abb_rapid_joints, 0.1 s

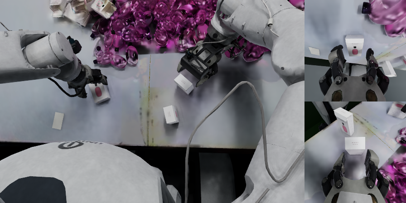R joints -3 -64 -45 -56 -98 -41 -74, 313 -136 51, -61 55 -57, 67 74 0, 62. L joints -7 -54 39 -102 -81 48 -7, 295 169 43, -15 -6 -99, 37 -93 0, 65. Camera 154 -194 854, 11 21 -97, 2 -98 -21
T_ROB_R: MoveAbsJ [-3.5,-64.0,-44.9,-55.7,-97.9,-41.0,-73.6], vmax, fine, tool0;
T_ROB_R: g_MoveTo 61.8;
T_ROB_L: MoveAbsJ [-6.7,-54.1,39.1,-102.4,-81.0,48.4,-7.5], vmax, fine, tool0;
T_ROB_L: g_MoveTo 65.4;

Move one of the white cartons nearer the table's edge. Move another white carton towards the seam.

T_ROB_R: MoveAbsJ [-4.3,-65.0,-46.3,-56.3,-95.0,-39.7,-71.4], vmax, fine, tool0;
T_ROB_R: g_MoveTo 59.0;
T_ROB_L: MoveAbsJ [-4.9,-55.2,40.1,-100.7,-80.7,46.6,-6.8], vmax, fine, tool0;
T_ROB_L: g_MoveTo 58.9;
